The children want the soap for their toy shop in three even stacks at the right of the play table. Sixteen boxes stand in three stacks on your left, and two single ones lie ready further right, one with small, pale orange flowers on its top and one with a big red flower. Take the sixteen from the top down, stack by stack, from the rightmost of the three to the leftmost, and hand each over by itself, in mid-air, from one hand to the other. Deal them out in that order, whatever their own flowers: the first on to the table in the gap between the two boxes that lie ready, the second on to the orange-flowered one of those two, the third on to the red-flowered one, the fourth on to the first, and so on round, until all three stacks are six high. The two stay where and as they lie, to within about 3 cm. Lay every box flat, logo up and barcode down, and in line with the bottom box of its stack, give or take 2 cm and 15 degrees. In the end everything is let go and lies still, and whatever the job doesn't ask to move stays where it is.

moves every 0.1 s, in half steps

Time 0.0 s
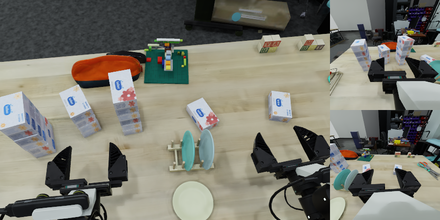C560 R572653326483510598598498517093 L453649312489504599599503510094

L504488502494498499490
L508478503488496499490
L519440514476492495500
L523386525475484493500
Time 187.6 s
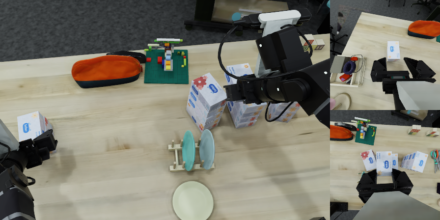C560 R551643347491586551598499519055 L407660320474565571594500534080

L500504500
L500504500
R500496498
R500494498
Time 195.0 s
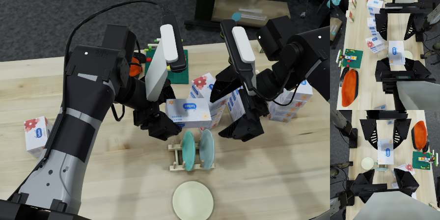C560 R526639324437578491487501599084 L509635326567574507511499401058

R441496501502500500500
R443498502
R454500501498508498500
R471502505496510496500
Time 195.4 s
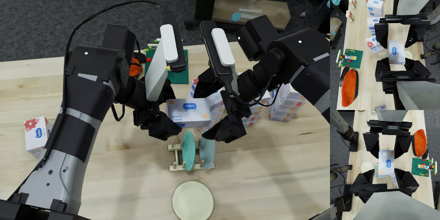C560 R517638323436576491484499599084 L509635326567574507511499401058

R483502508496510496500
R495504511498510496494
R501504512500508496494
R503504510500508496491
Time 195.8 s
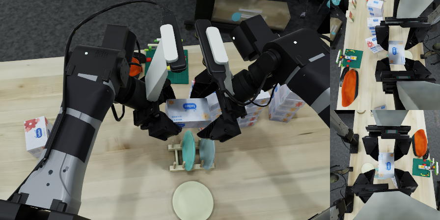C560 R514637322436576490486501599077 L509635326567574507511499401058

R503504510500506496493
R503504510500506496467
R503504508502504496470
R504502502500504498483 L497500506
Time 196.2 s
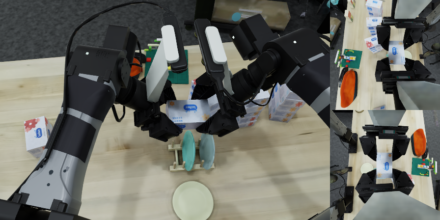C560 R515638323437577492487500599059 L509635325567574506511498401058

R504502502498504498484 L497500506
R504502502498504498484 L498500504502498500523
R504502502 L498498504502498500523
L498500500500498500515
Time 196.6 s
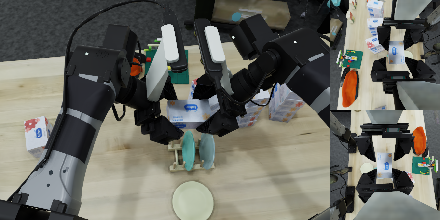C560 R515638324438578492489501599059 L510634326567574507511500401080

hold
R510498499 L481500494
R522498502 L465496490
R549496508502506500490 L417500485498486500500
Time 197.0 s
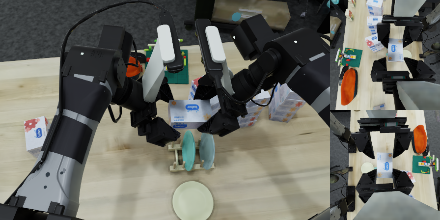C560 R517639324438578493491502600058 L506634325567574507513498401080

R576494519504514500490 L381502482502474496500
R594488527504538500490 L356516474503454494500
R602482526504556498490 L353532469501442492500
R602476528504570496490 L356546474499434492500
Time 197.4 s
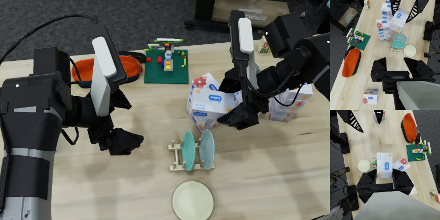C560 R531638331439579508513500599058 L480635322562573531541504409080

R601476534500580496490 L356552476495428489500
R602486538494586495490 L358560478493426487500
R606494542491590495490 L358564478494424485500
R610498545489592495490 L361568480494424483500
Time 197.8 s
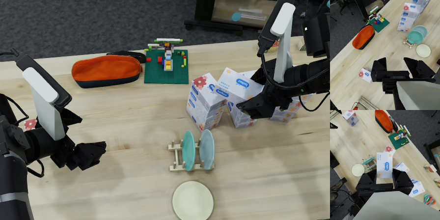C560 R546634339450580532553499585058 L453643320543570557575507435080

R611498547490594497490 L363570480496422483500
R613498547492594497490 L365576485496422481500
R615500547493596495490 L367582485496420479500
R614504545493596495490 L370590489495418477500
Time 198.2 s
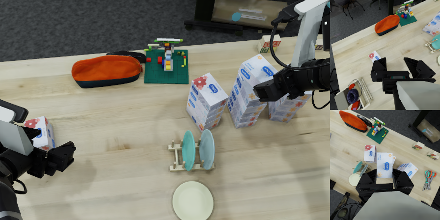C560 R562634348470583547585501552058 L427651320516564575595510472080

R615504549494598495490 L376598490493414477500
R605506546494598495490 L398600496493412475500
R596510543496598496490 L416606498491410473500
R575502535501582494490 L446598496489422471500
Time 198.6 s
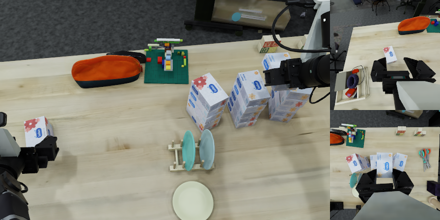C560 R575638353494587550600502509058 L409659322485559580599509512080

R561494527505568494490 L468590494487436472500
R540484519507542495490 L481572488486454478500
R527482513507526495490 L486558482488470483500
R519480510507514493490 L490550481487482486500
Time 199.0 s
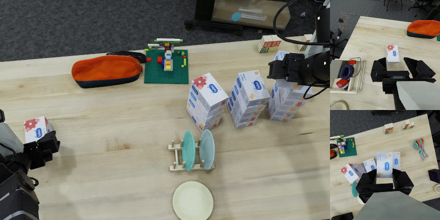C560 R580639355504587549599502487058 L406663323475561575595502531080

R515482508507508493490 L496546483489488491500
R513486508505504493490 L500544486489492493500
R513486508505504493490 L500544486489494493500
R509486507505502494490 L501536490491496493500
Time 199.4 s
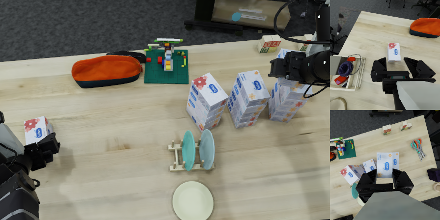C560 R581638356507586550599501485058 L406667321474564573594500534080

R507492505 L503522494494498495500
R504496502 L502510496
L502504498
hold
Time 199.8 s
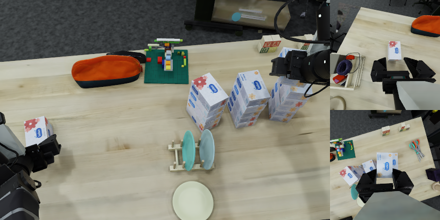C560 R582637356508586551599500484058 L406669321474565571594500535080

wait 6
R518504502 L501512508
R538508506500496500490 L500524516500502502500
R557528509 L499542524
R570550508498492500490 L497552528
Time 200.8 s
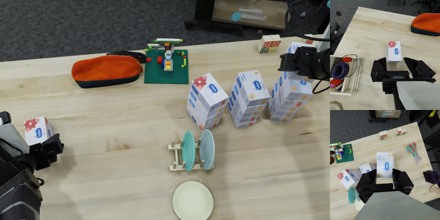C560 R589636360510583555599499484058 L406673324475565572594500533080

R547576497492490501490 L495550524
R520590484488488503490 L494544517
R498574484489490505490 L493528511
R492556483491492505490 L493518507
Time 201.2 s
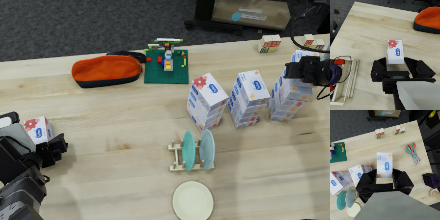C560 R595645361510584554599497486058 L406680327475566571594500533080

R494536483493494505490 L495508506
R494526483493496505490 L496502504
R496524483493498505490 L496498502
R496522483493498505490 L496498502
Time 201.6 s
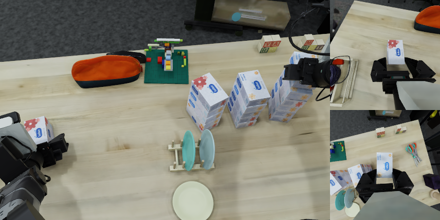C560 R595646361509584554599498487058 L406681327475566571594500533080

R496522483493498505490 L496498502
R496522483493498505490 L496498500
R496518485496498504490
R495510489
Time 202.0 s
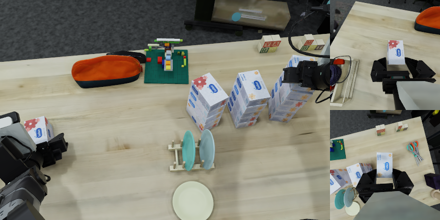C560 R595649360508585552599499488058 L405681327474565571594500534080

R497504492
R497502494
R496502496
R498502496
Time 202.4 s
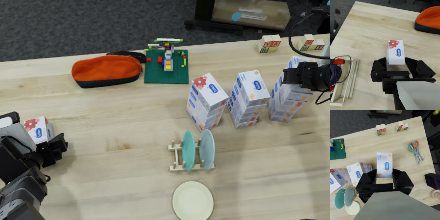C560 R594649359507585552599499488058 L405681327474565571594500534080

hold
hold
hold
hold
R500500500500500500533 L500500500500502500462
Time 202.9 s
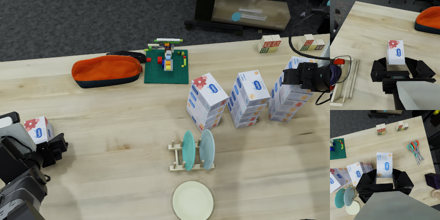C560 R594649359507585552599499488064 L405681327474565571594500534070

R500500500500500500533 L500498500500502500462
R500500500500502500520 L500498502500502500483
L502498502500502500484
L502498502500502500484
hold
R500492496 L504484500
R499484492 L506470501502504498490
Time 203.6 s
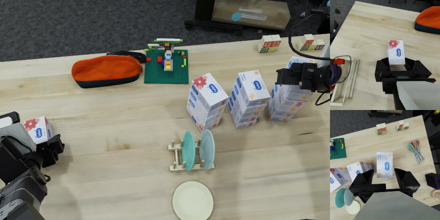C560 R594649358506585552599500488089 L406681327475566571594500534059

R498460482 L526438499502512498490
R497434475 L544408503504520500490
R497400477506502499500 L565386509507538505490
R496378479512502499500 L574366523513552510490
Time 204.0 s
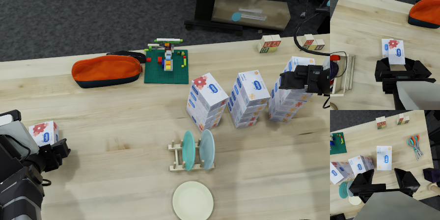C560 R593643351506588546599499489089 L415676322487574566596494526059

R488380479514502500494 L587358532519562514490
R479392473514502500494 L599364533520568514490
R453424470512490499500 L607376528521570512490
R431448470512478499500 L612384527519570510490
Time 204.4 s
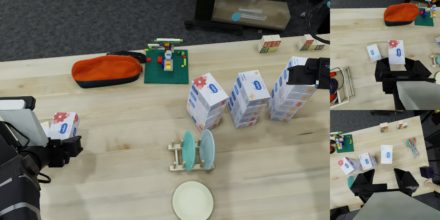C560 R588630345503586550600500493084 L431663323509574567600493494059

R419470469510456499500 L616388523519568510490
R413490466508438499500 L618392522521568510490
R406514463504424498500 L619396520521568508490
R393524466504414500500 L619400516521566508490
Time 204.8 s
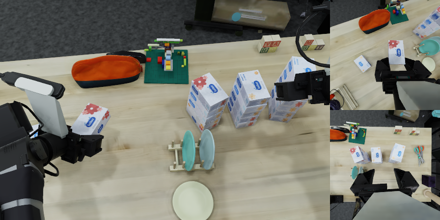C560 R575628338489584553598500520084 L451653324531574560592493461059

R389524471506408503500 L621408516519566506490
R387522471508406503500 L623420514518566504490
R387524471507406505500 L623430512514564502490
R387524471509404505500 L626432510512564501490
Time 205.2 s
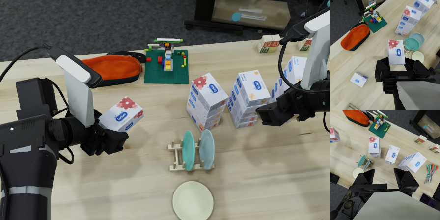C560 R559633332466584543580501560084 L472645325549574546573494432059

R386526473509406507500 L626434508512562499490
R384530475507404509500 L626436508514562498490
R386534479503406508500 L624442506512562497490
R390530479503406510500 L624448506512562497490
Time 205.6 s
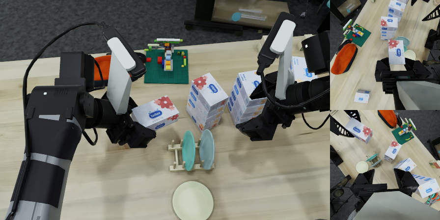C560 R543638327448582524544502590084 L492640325560575527547494412059

R404516481505408511500 L608456506512562497490
R413494490508408515500 L594462503513560495490
R432480498512422515500 L568466506513550493490
R445480506514438516500 L552468506515540492490
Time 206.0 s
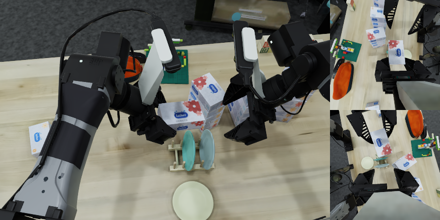C560 R532641324441581498505506600084 L505639325564576508521493402059

R463482506513460514500 L532468506515526492490
R473484507511476511500 L524468503513516491490
R479488506505486509500 L518468502511510491490
R481490506503490508500 L516470502507508491490
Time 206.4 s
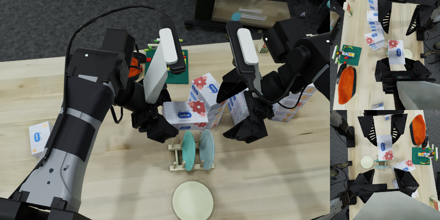C560 R531640324440580495494501600084 L507638325564576506514496401059

R483492506501492508500 L516470502507506491490
R483492506499494506500 L516472504507506491490
R485494504499496506500 L514478502505504493490
R492496501 L510484501503504494490
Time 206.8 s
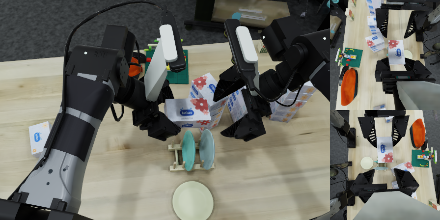C560 R529639325438578494491501600084 L509635326567574507512498401059

R496498502 L504492500
hold
hold
hold
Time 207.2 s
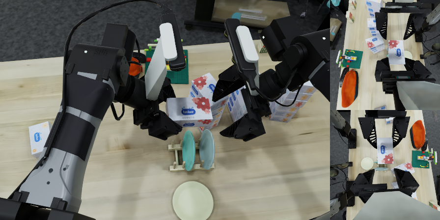C560 R528639324437577493490501600084 L509634326568573506511498401059

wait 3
R490498501
R478496501500500498500
R460494501
R447494504498500498500
R449496504498504496500
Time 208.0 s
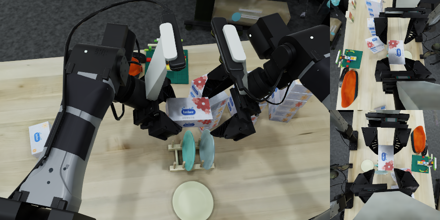C560 R521637324436577491486500599084 L509634326568573506511498401059

R457500505496506496500
R475502505497508494500
R485502508499510494500
R495504509501510494494
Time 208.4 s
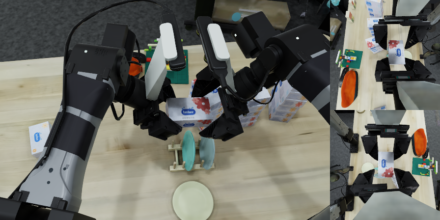C560 R515637323437577490486501599083 L509634326568573506511498401059

R501504510500508496494
R505504509500506496491
R505504509500506496494
R505502509502506496467
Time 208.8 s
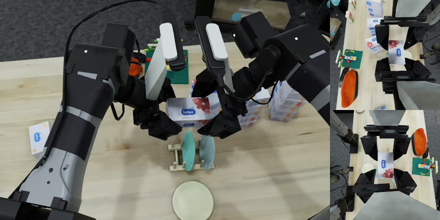C560 R515637323437577491487501599066 L509634325568573506511498401059

R505502509502506496469
R504502502498504496484
R504502502498504496488
R504502502500504498488 L500502502502498500522
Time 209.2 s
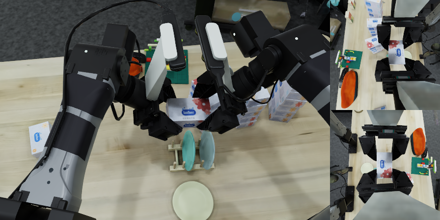C560 R515637324437578492488501599055 L509634325568573506510498401062

R504502502498504498488 L500502502502498500522
L498502498500498500515
L497504494
R504498498 L479500490
